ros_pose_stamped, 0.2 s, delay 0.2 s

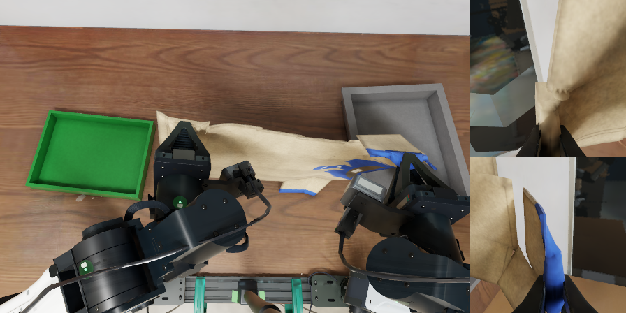R 184 -194 452, 95 -9 -29, 28 -6 96, 11. L 229 116 448, 96 4 -27, -27 17 -95, 12. Camera 43 51 885, 32 -2 -95, 1 -100 2
right_pose: {position: {x: 0.1840, y: -0.1941, z: 0.4524}, orientation: {x: 0.603, y: 0.529, z: 0.409, w: 0.435}}
right_gripper: {position: 0.0113}
left_pose: {position: {x: 0.2287, y: 0.1156, z: 0.4477}, orientation: {x: -0.522, y: 0.602, z: -0.378, w: 0.471}}
left_gripper: {position: 0.0116}

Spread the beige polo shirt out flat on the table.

right_pose: {position: {x: 0.1841, y: -0.1909, z: 0.4486}, orientation: {x: 0.602, y: 0.530, z: 0.404, w: 0.440}}
right_gripper: {position: 0.0000}
left_pose: {position: {x: 0.2267, y: 0.1208, z: 0.4439}, orientation: {x: -0.529, y: 0.598, z: -0.381, w: 0.466}}
left_gripper: {position: 0.0000}
